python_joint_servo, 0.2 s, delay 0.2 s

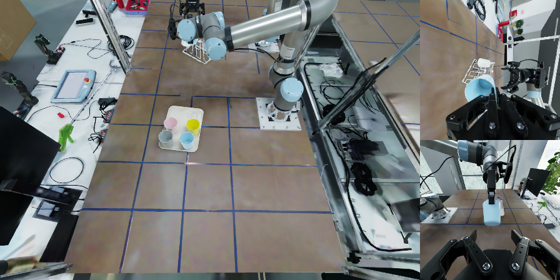R joints 87 -81 99 -104 -31 -95, 550 -33 322, -1 86 -52, 100 0 -2, 84. L joints -83 -97 -98 -86 29 13, 547 78 341, 1 -87 -49, 1 -49 87, 3. Camera 456 1067 910, -3 -48 -88, -100 -1 4
right.servo_j([1.526, -1.411, 1.728, -1.819, -0.534, -1.661])
right.gripper.move(0.084)
left.servo_j([-1.450, -1.698, -1.718, -1.500, 0.514, 0.228])
left.gripper.move(0.003)

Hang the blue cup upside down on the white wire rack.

right.servo_j([1.526, -1.410, 1.753, -1.824, -0.480, -1.705])
left.servo_j([-1.452, -1.692, -1.725, -1.497, 0.506, 0.228])
left.gripper.move(0.000)
